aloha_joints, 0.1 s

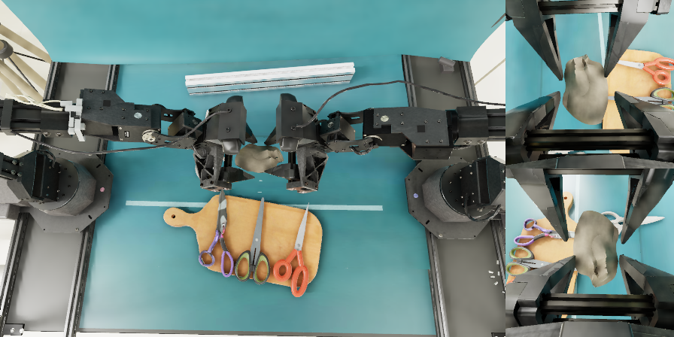R joints -6 -8 27 11 27 -13, 33 -21 219, 0 71 -70, 100 -1 -1, 53. L joints 6 -8 26 -13 27 19, 30 14 219, -3 -72 -70, -100 5 -1, 68. Camera -168 2 806, 29 1 -96, 2 -100 -1
[0.109, -0.134, 0.452, -0.235, 0.466, 0.330, 0.99, -0.103, -0.147, 0.468, 0.194, 0.466, -0.226, 0.77]

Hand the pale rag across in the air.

[0.113, -0.136, 0.453, -0.238, 0.467, 0.336, 0.40, -0.102, -0.147, 0.468, 0.196, 0.466, -0.227, 0.20]
